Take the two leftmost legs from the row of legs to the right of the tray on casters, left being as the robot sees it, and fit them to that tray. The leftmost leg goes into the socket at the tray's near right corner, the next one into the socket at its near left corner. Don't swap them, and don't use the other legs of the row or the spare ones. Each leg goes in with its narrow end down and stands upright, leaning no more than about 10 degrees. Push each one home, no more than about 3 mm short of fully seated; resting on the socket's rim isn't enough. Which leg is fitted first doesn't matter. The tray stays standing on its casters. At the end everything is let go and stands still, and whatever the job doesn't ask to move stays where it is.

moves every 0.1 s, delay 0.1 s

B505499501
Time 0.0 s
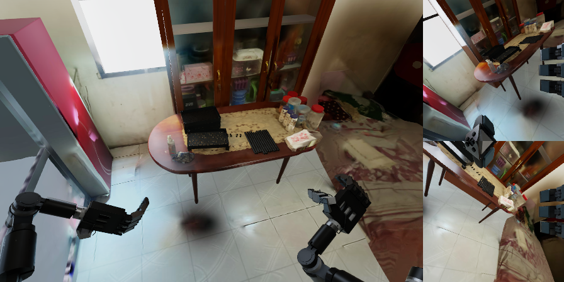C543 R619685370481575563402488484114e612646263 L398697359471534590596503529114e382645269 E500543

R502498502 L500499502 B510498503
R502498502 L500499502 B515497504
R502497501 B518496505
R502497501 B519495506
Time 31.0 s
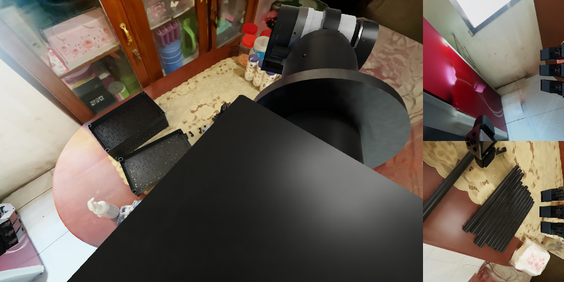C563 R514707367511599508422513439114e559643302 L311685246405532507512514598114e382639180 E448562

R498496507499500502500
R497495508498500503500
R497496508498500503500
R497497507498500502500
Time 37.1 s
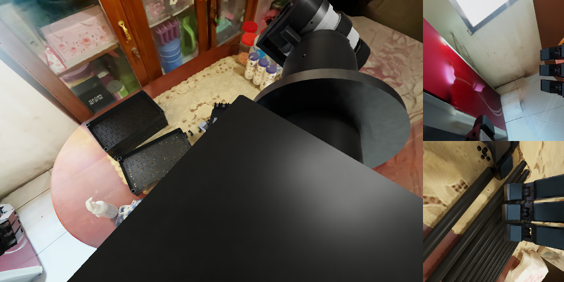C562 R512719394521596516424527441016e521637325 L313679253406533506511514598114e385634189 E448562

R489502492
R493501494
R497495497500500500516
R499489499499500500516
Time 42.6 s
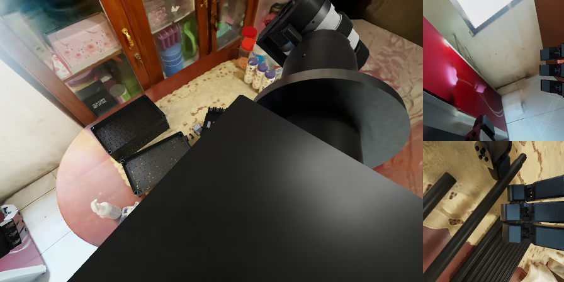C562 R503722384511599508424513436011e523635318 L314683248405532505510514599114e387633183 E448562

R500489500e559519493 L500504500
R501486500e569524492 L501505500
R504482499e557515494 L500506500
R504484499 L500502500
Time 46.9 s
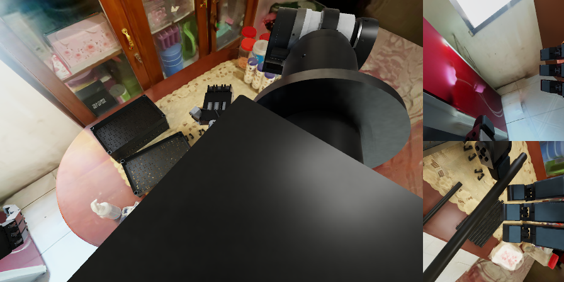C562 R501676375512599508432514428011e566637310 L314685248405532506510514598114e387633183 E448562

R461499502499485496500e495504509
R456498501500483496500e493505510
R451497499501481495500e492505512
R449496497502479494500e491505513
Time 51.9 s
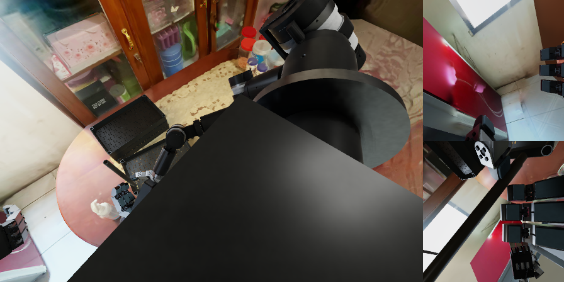C562 R420694304416501554554501584011e533637355 L314685248405532505510514598114e387633183 E448562

R499506494
R498506495
R498506496
R499504497
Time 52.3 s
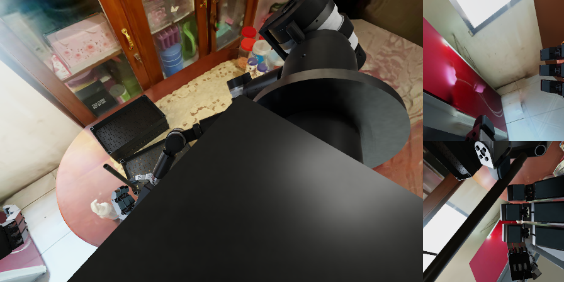C562 R419696302416501554554501584011e533638353 L314685248405532505510514598114e387633183 E448562

R500504497
R499504497
R499504497
R500504498
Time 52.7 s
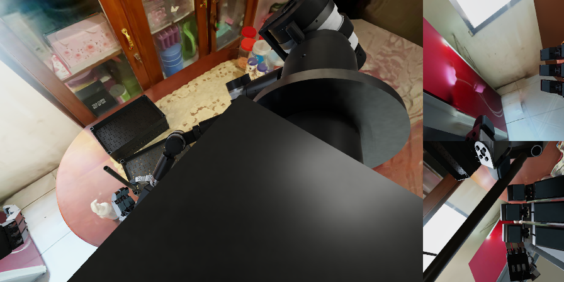C562 R419698301416501554554501584011e532638352 L314685248405532505510514598114e387633183 E448562

R500504498
R500503498
R499502498
R499503499
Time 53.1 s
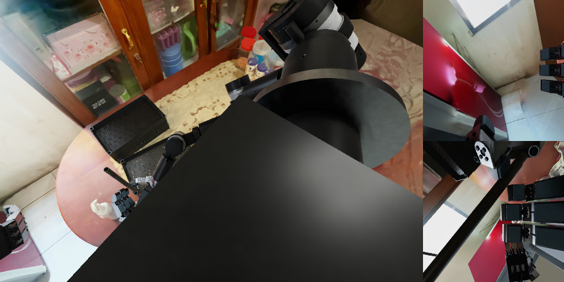C562 R420699300416501554554501584011e532638351 L314685248405532505510514598114e387633183 E448562

R499503499
R499502499
R500502499
R500503499
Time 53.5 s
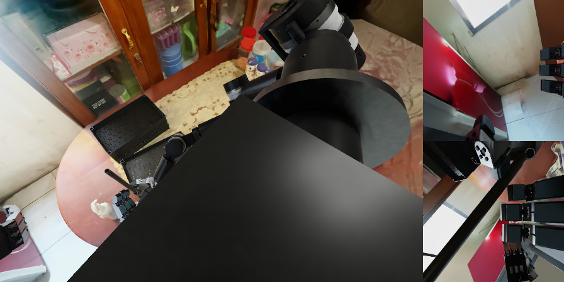C562 R420700300416501554554501584011e531638352 L314685248405532505510514598114e387633183 E448562

R500503499
R499502499
R499502499
R499503499
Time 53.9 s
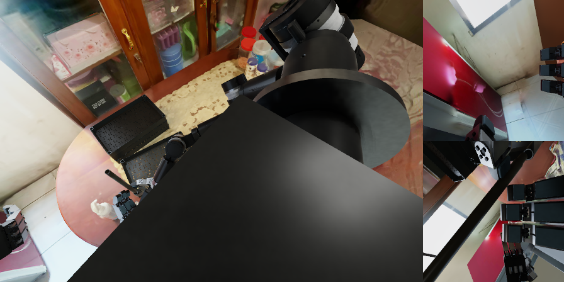C562 R419701299416501554554501584011e530637353 L314685248405532505510514598114e387633183 E448562

R500503499
hold
hold
hold
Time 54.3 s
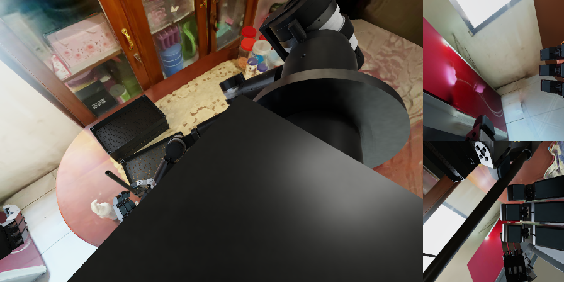C562 R419702299416501554554501584011e528637354 L314685248405532505510514598114e387633183 E448562

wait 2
R499501500
R499503500
R499503499
R499502499
R500502499
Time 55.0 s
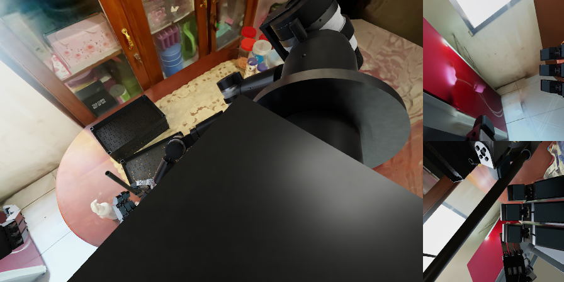C562 R419703299416501554554501584011e527636355 L314685248405532505510514598114e387633183 E448562

hold
hold
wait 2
R500502501
R500503500
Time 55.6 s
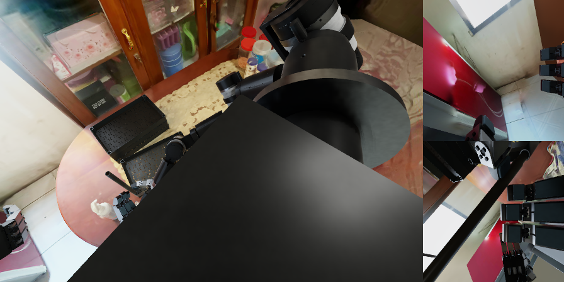C562 R419703299416501554554501584011e527636355 L314685248405532505510514598114e387633183 E448562

R499502500
R500503500
R500503500
R500503500
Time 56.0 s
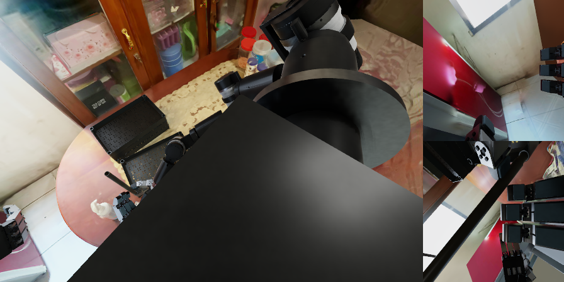C562 R419703299416501554554501584011e526636355 L314685248405532505510514598114e387633183 E448562

R500503500
R500504501
R500503501
R500503500
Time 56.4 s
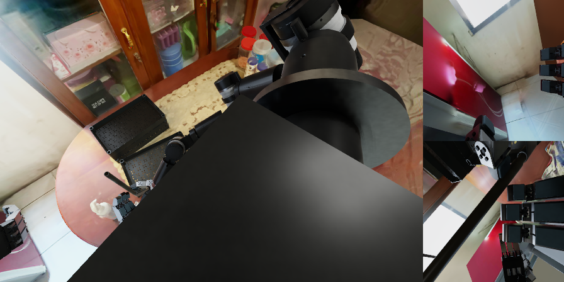C562 R419704298416501554554501584011e526636355 L314685248405532505510514598114e387633183 E448562

hold
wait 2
R500502500
R501504500
R501504500
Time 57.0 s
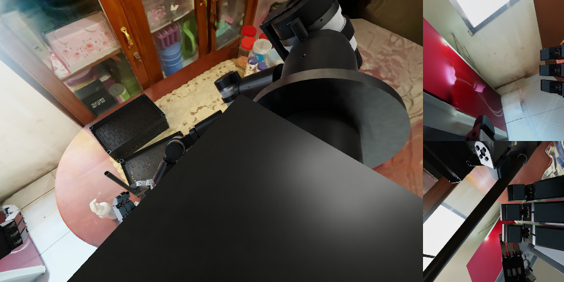C562 R416703298416501554554501584011e524635355 L312683247406532505511514598114e385633182 E448562

R500504500
R500503500
R500503500
R499504500
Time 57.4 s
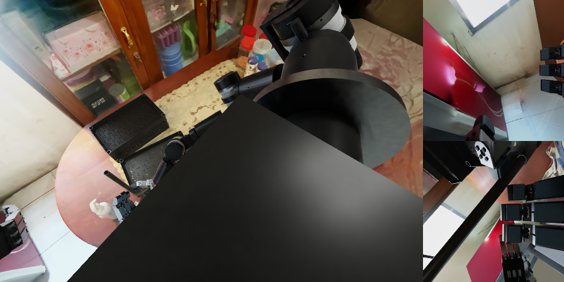C562 R416703298416501554554501584011e523635355 L312683247406532505510514598114e385633182 E448562

R500505500
R500503500
R500503500
R500503500
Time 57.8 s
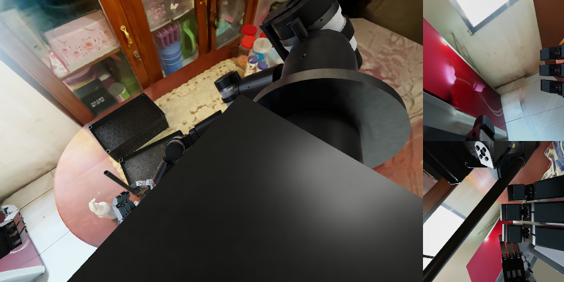C562 R416703298416501554554501584011e523635355 L312682247406533505511514598114e385633182 E448562

R500503500
R500504500
R500504500
R500502500
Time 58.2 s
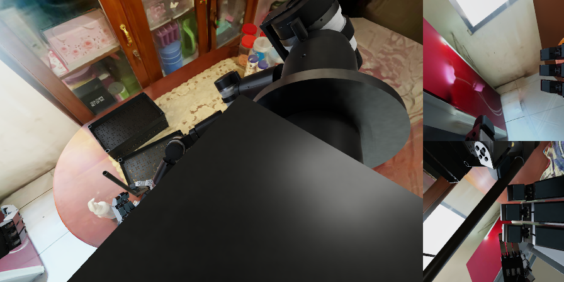C563 R415708295416500554554501584011e523641351 L312688245406533506512514598114e383639180 E448562

R500502501
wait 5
R501501499500500500506
R501501499500500500506
R501500499500499501505
R502500498500500501506
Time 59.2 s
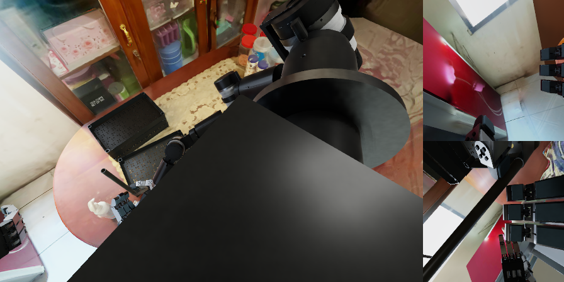C563 R416709295417501555555501583021e524641351 L312688245406533506512514598114e383639180 E448562

R503501498500500500507
R504501498500500500507
R505500497500500500510e510506492
R506501496500500500509e513508489
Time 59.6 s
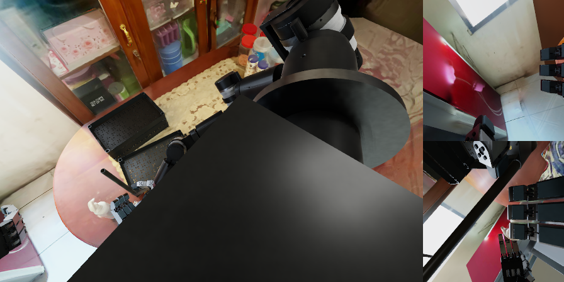C563 R417709295417501555555501583035e525642351 L312688245406533506512514598114e383639180 E448562

R509498494
R510494493
R509492494
R509493495e515506493
